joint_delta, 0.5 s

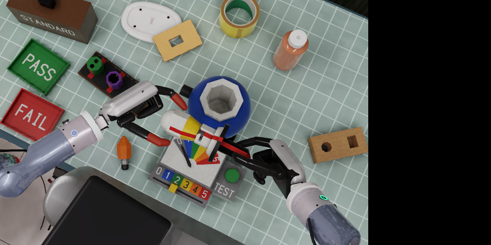R joints 44 -50 50 -101 119 27 -97, 392 -60 296, -4 100 0, 69 3 -72, 25, tips -13 73 144, -28 112 143, -27 76 81, -46 83 80, -63 89 75. L joints -34 -75 -21 -121 57 56 -14, 384 70 293, 5 -100 3, 100 5 -1, 63, tips 14 52 146, 28 130 144, 26 80 79, 43 81 74, 61 89 69. Camera 230 -36 1109, 19 10 -98, 47 -88 0

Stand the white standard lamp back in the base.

R500500500500500500500475t500500500i500500500 L490483499499488511514459t500509499i500492499
